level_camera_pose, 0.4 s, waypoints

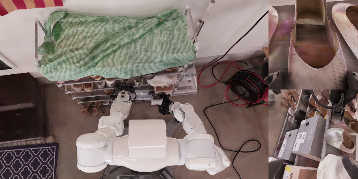R 168 1396 400, -52 70 48, -25 -67 70, 86. L -56 1501 557, 4 62 79, 100 0 -5, 70. Camera 1362, 1 95 32, 100 -1 0
R542849350448570548475433570086 L486875389504562579600500495070

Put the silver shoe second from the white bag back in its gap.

R542849350448570548475433570087 L486876389504562579600500495085
